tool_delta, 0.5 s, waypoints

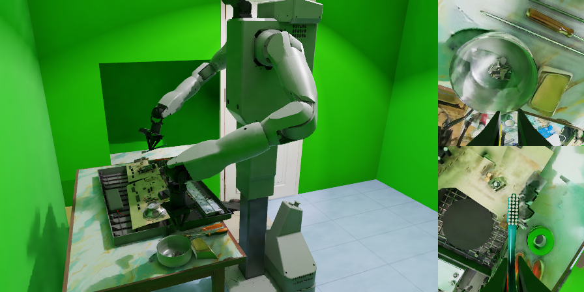R -399 665 1788, -25 92 -29, -78 -1 62, 10. L -143 664 992, -1 100 0, 77 1 64, 16. Base. Camera 791, 0 34 94, 100 0 0

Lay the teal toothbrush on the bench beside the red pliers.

R506557508489500527492 L500500500500500499501 B500500500
